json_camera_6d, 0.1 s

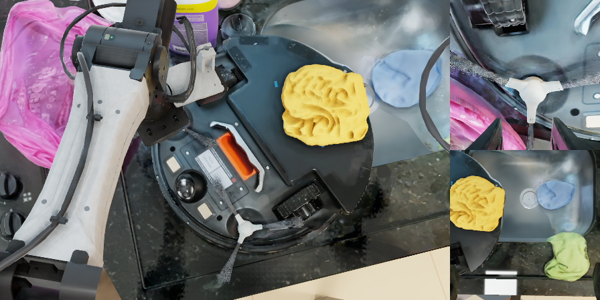R 292 -66 518, -13 -21 97, 97 -25 8, 98. L -94 -48 734, 3 17 98, 47 87 -17, 37. Camera 790, 0 -24 -97
{"right": {"position": [0.292, -0.066, 0.518], "rotation": [-0.225, -0.946, -0.235, 0.966, -0.249, 0.075], "gripper": 0.098}, "left": {"position": [-0.094, -0.048, 0.734], "rotation": [0.882, -0.468, 0.055, 0.470, 0.867, -0.168], "gripper": 0.037}}

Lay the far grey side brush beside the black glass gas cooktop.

{"right": {"position": [0.292, -0.066, 0.518], "rotation": [-0.225, -0.946, -0.235, 0.966, -0.249, 0.075], "gripper": 0.098}, "left": {"position": [-0.089, -0.056, 0.733], "rotation": [0.917, -0.396, 0.044, 0.398, 0.904, -0.156], "gripper": 0.037}}
